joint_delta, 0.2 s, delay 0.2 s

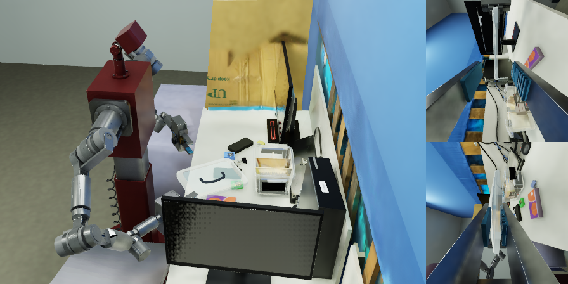R joints 132 -23 -20 105 -121 -51 77, 296 -222 179, 63 77 -1, -1 0 -100, 11. L joints -44 -70 120 -119 59 -28 44, 235 108 174, 53 -85 0, 0 0 -100, 42. Camera 503 -1498 1314, -9 82 -56, 99 10 0

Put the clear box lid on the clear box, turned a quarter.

R500500500500500500500489 L313408692610517668501499
